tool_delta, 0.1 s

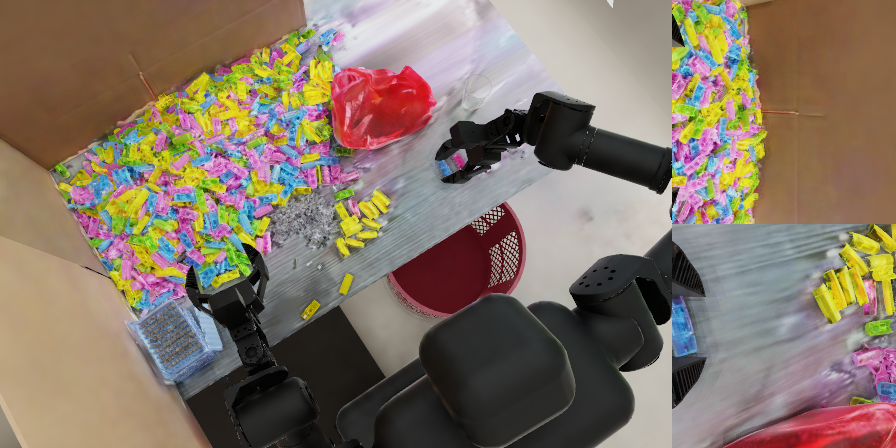R 239 1297 476, -53 84 -11, -21 0 98, 46. L -226 1094 240, -40 30 87, 91 -2 42, 94. Camera 1326, -1 97 26, 100 1 0

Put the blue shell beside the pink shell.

R497499507500500500489
